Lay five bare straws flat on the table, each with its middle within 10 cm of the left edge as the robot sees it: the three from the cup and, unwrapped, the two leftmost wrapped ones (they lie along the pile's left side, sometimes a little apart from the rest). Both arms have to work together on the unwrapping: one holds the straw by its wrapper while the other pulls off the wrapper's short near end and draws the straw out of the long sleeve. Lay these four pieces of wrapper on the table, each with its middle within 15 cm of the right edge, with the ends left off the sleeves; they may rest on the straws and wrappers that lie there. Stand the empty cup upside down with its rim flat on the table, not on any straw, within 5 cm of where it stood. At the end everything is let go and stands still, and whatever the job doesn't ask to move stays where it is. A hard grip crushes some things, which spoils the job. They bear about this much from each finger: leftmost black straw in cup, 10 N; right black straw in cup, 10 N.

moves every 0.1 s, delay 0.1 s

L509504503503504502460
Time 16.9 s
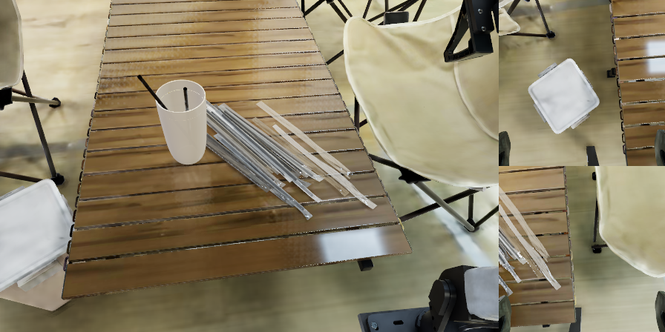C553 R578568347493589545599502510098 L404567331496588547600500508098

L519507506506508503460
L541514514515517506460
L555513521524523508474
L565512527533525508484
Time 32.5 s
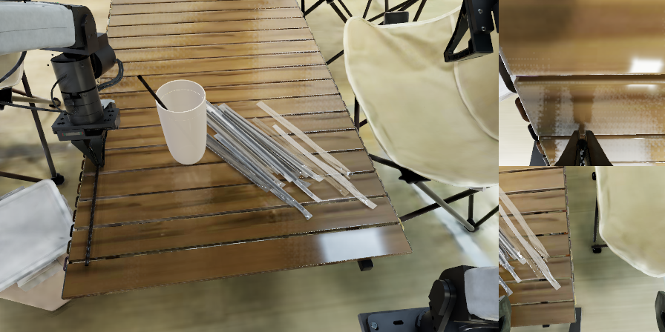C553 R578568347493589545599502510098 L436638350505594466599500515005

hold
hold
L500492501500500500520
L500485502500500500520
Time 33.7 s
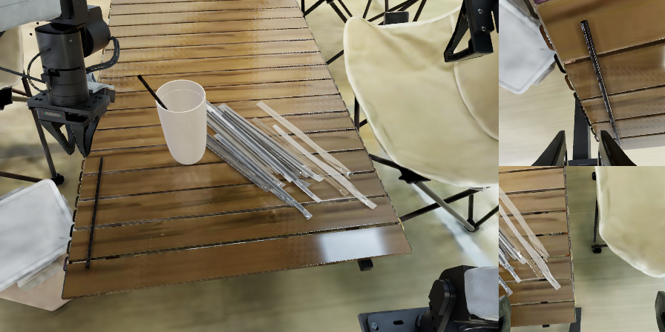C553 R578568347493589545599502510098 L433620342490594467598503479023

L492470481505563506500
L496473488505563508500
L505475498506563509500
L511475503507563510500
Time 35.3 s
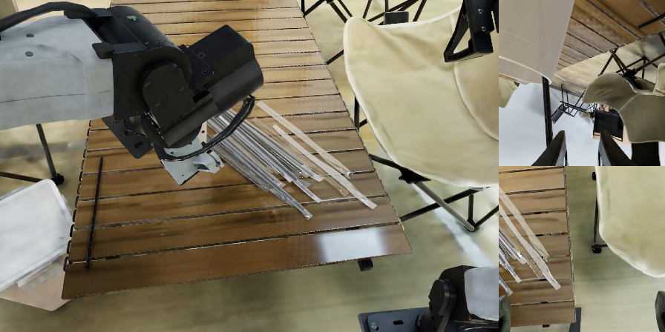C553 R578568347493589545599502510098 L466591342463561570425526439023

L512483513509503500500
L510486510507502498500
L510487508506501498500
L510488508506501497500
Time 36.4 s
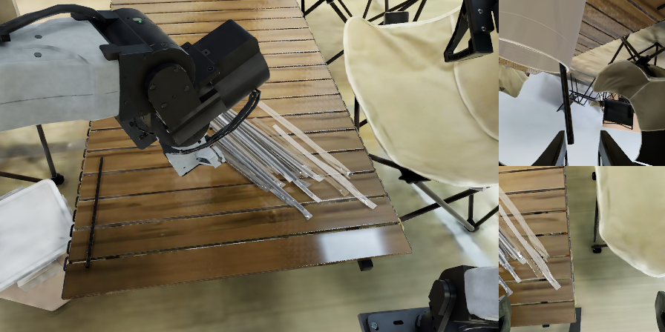C553 R578568347493589545599502510098 L468589345462556574423525442023

L508488506505501497500
L508488506505501497500
L508488506505501497500
L508488506505501497500
L508488506505501496500
L508489506505501496500
L506492504504501497500
L505493503503501498500
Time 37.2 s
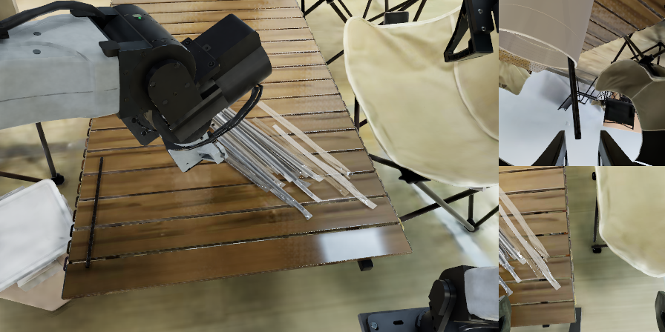C553 R578568347493589545599502510098 L469587346463555575423527443023

L504494502503501498500
L504494502503500498500
L504494502503500498500
L503496505502500498510
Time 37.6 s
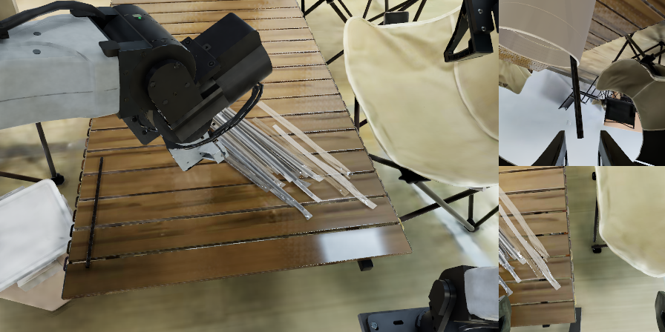C553 R578568347493589545599502510098 L469587346463554576422527443023

L502499508502500498510
L500504515502501498506
L498509520
L495515524
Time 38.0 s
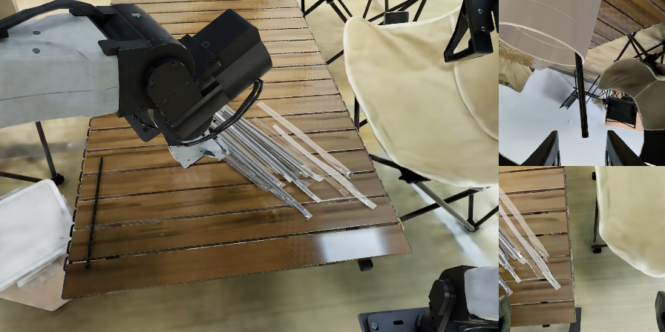C553 R578568347493589545599502510098 L469587348464553576422528444033

L496518525
L500516521499502498500
L503514517499502498500
L505510510499503498500
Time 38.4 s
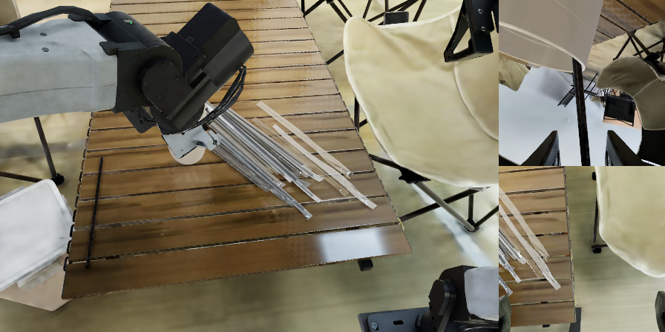C553 R578568347493589545599502510098 L465590355462552576423527442033

L505508506499503498500
L505506503499502498500
L504506502499502497500
L503506502
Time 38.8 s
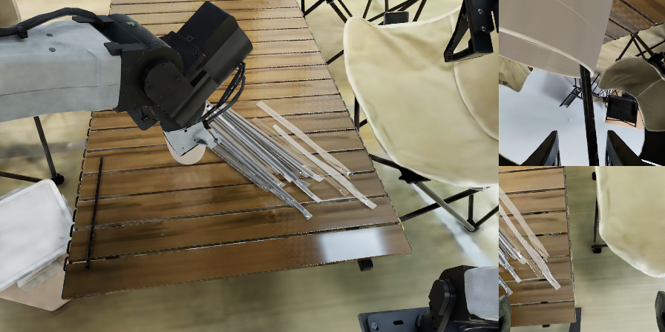C553 R578568347493589545599502510098 L466591356463552577422527443033

L503506502
L503506501
L503506501
L502506501
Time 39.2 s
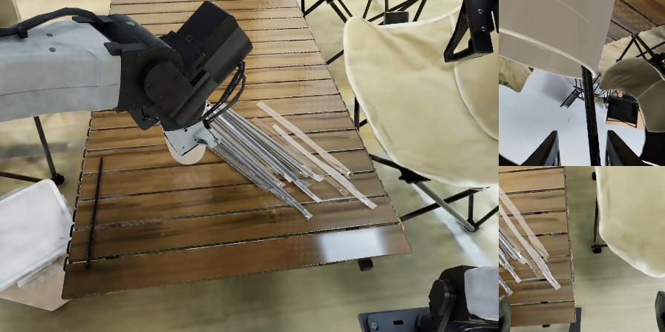C553 R578568347493589545599502510098 L466591356463553577422527444033

L503506501
L503506501
L502506501
L502506501
L502505501
L502505501
L503505501
L503505501500501498473
L502505501500501498473
L502505501499501498487
L502506500
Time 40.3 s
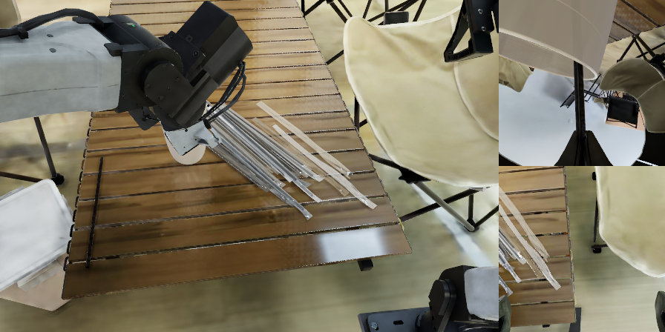C553 R578568347493589545599502510098 L466591357463552577422528444005

L501506500
L501506500
L501506500
L501506500
L502502500
L503498500497501500500
L505489500495501502500
L506480500494501504500
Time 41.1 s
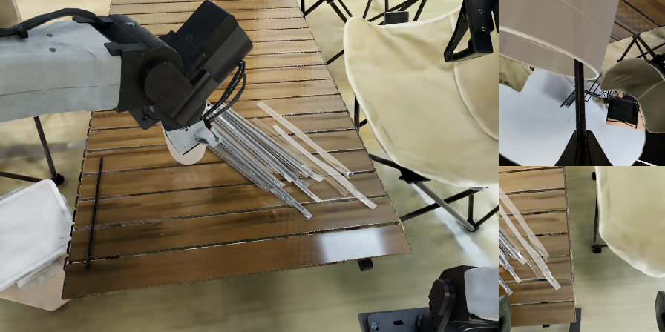C553 R578568347493589545599502510098 L466591357463553577422528444005

L506471499494500505500
L505468496494500506500
L501463493495500505500
L498460490497500504500
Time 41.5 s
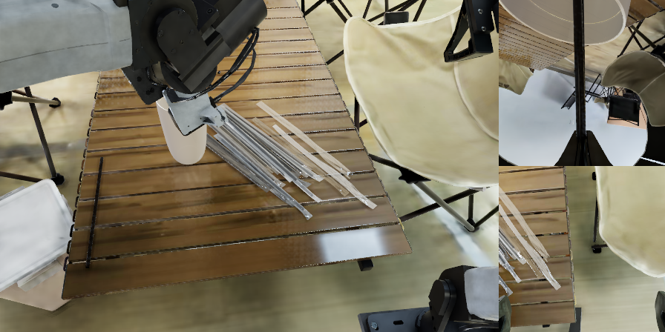C553 R578568347493589545599502510098 L469581359462555575421523443005

L495455487500500502500
L495451487502500501500
L493450486504499500500
L492448486505499500500
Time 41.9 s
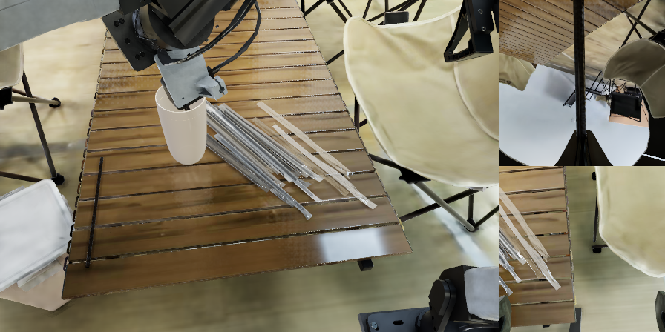C553 R578568347493589545599502510098 L468567357463554575421523444005

L491450486505499500500
L490452486504499500500
L491463488503498501500
L492473489502498502500
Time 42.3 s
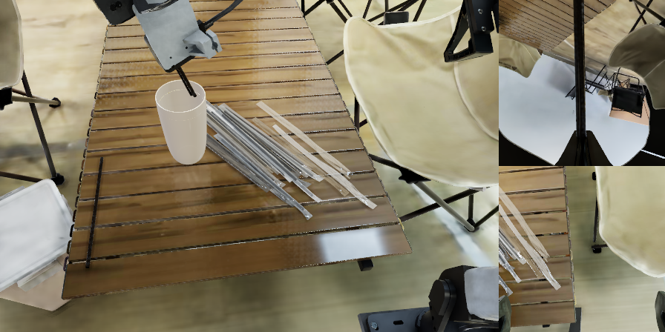C553 R578568347493589545599502510098 L467550354465551578422530446005

L494488492500498503500
L497496494500499503500
L498498496
L499497497
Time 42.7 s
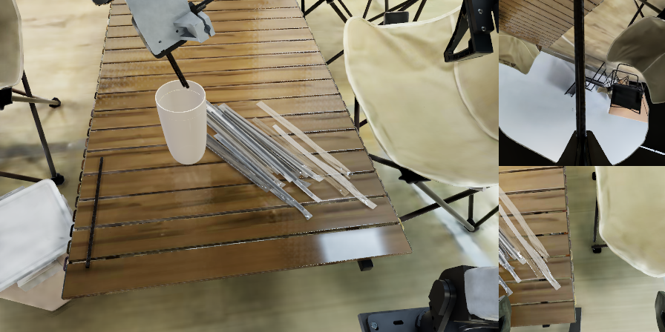C553 R578568347493589545599502510098 L465546352464551578421528445005

L500497498
L500497498
L500497498
L500497498
L500497498
L500497498
L499497498
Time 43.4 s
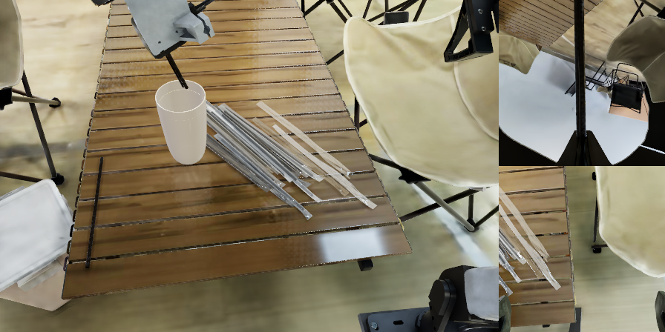C553 R578568347493589545599502510098 L465546352463550578421528445005

L499498498
L499498499
hold
hold
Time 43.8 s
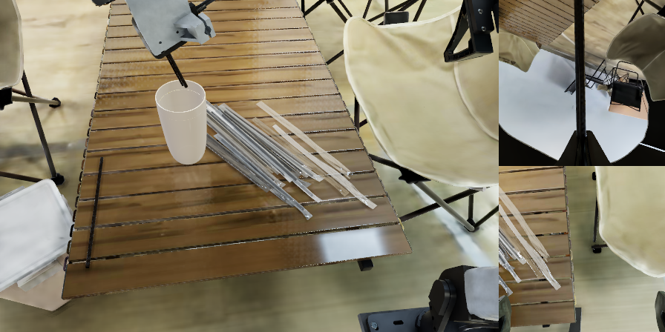C553 R578568347493589545599502510098 L465545351463550578421528445005

hold
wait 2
L497499501502497494500
L494500502503495488500
L488504504505489475500
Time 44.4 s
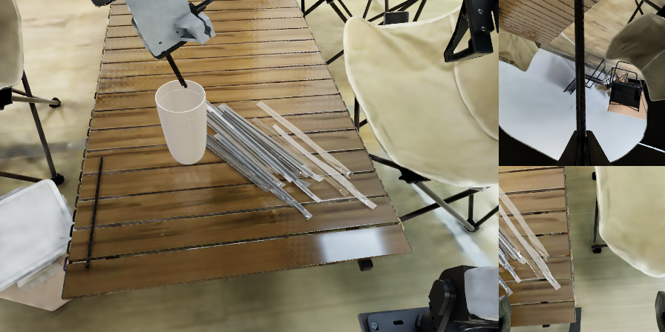C553 R578568347493589545599502510098 L465545351463550578422530444004

L484508506507484463500
L480515510507479452500
L482520513507477445500
L487534517505475443500
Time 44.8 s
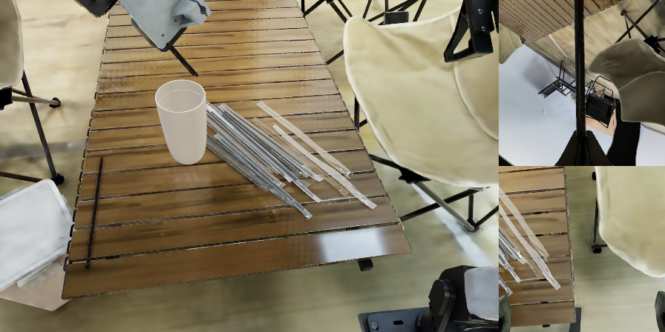C553 R578568347493589545599502510098 L458550353463557574444550434004

L493545521502473442500
L497556525500471442500
L499561527498470441500
L499563526498468442500
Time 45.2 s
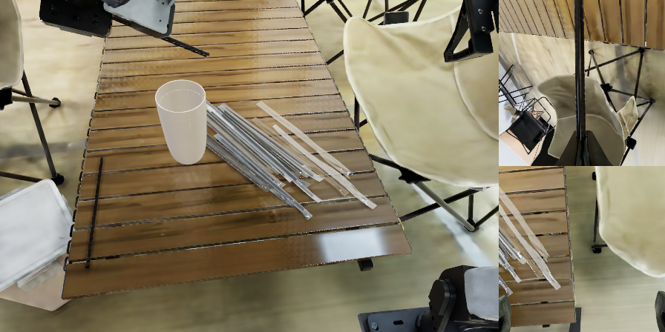C553 R578568347493589545599502510098 L450567359471573562496564423004

L499560526499467443500
L500556526501465444500
L500553527503464445500
L500549528504463446500
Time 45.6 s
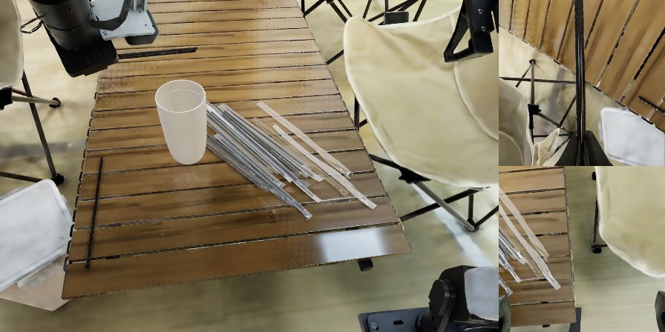C553 R578568347493589545599502510098 L443592364486587548552547429004

L500546530505462447500
L499543532505462448500
L498544534505462448500
L497547533503464448500
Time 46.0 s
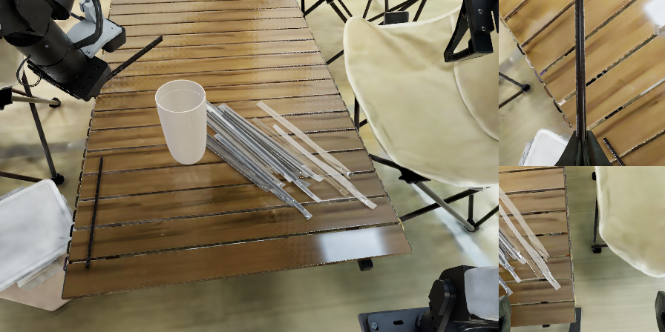C553 R578568347493589545599502510098 L437610368505589545591515461004

L496547532503466447500
L498542529504471452500
L500536526504477456500
L505526522506486467500
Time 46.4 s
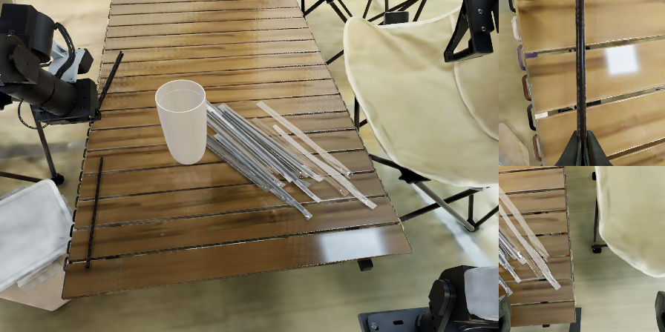C553 R578568347493589545599502510098 L432630373524585547596473501004

L508518519508493477500
L509509515508499486500
L509504512508501491500
L506499510507502494500
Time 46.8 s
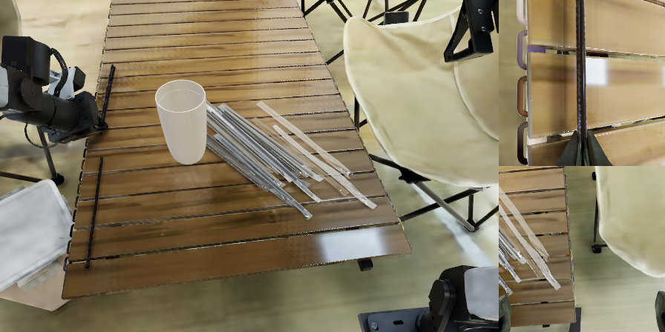C553 R578568347493589545599502510098 L432639376533579551589455512004

L505498506506502495500
L505498504505503495500
L504499502504503496500
L504499501503503496500
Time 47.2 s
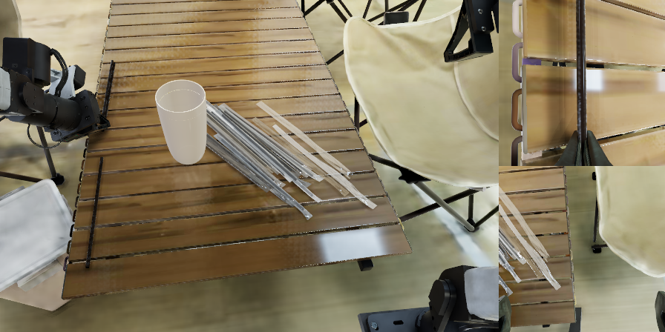C553 R578568347493589545599502510098 L432639377534577554588453511004

L504499501503503496500
L504500501503503496500
L504500501503503496500
L504500501502503496500
L504500500502503497500
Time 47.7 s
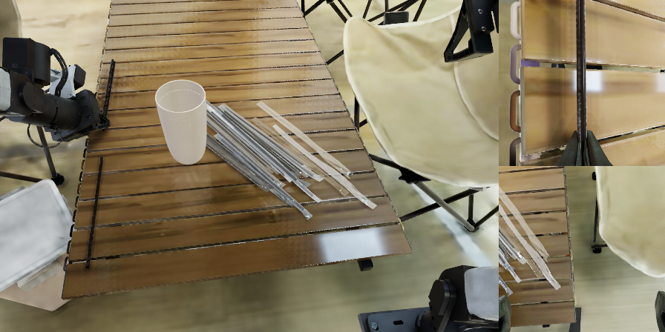C553 R578568347493589545599502510098 L432639378534576555588453511004

L504500500502503497500
L503500500502503497500
L503500500502503497500
L504500500502503497500
L504500500502503497500
L502493499502503497512
L501486497502503497512
L501472494504505495507
L500458491505506494500
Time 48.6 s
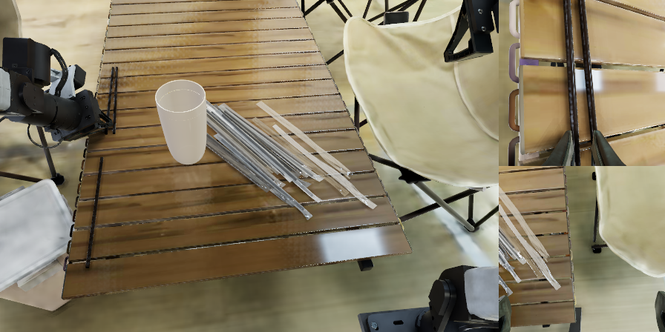C553 R578568347493589545599502510098 L433639377535577554587453511015

L509455491514515488500
L520459492523523484500
L532472489532533481500
L540479488539540479500
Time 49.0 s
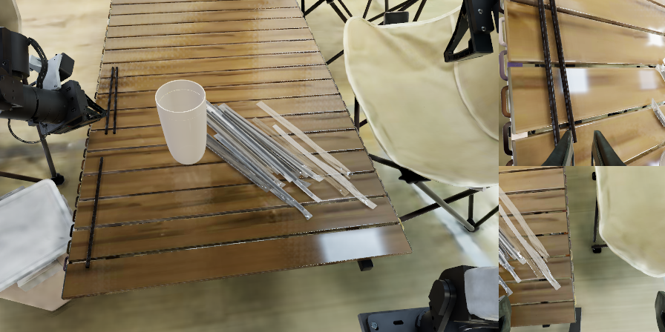C553 R578568347493589545599502510098 L433630374546568557583444499015

L543474489547544481500
L541472489553545483500
L539469483558545487500
L536466479562544490500
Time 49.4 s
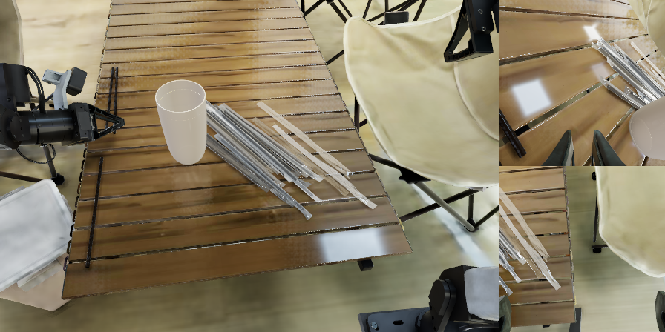C553 R578568347493589545599502510098 L444631371576539553564437455015

L532467474563543494500
L529470469563541497500
L523475470554534499500
L518478474546528500500
